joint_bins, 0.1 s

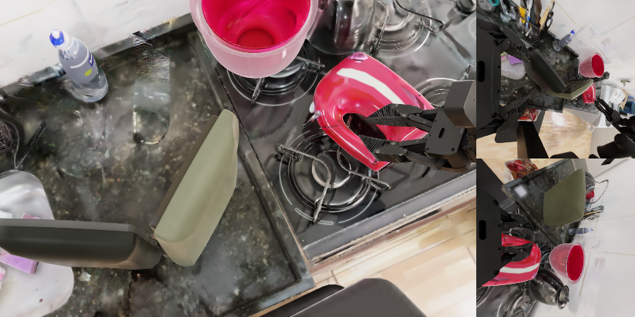R joints 19 -19 -26 -154 18 66 80, 343 -262 196, 58 52 -63, 66 -75 0, 28. L joints 55 68 78 -143 41 51 -69, 311 294 294, 25 -54 -80, -94 -33 -6, 87. Camera 153 51 1039, 26 -12 -96, -41 -91 0

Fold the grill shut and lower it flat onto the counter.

128 125 140 126 130 130 122 49 130 143 126 140 123 114 117 223
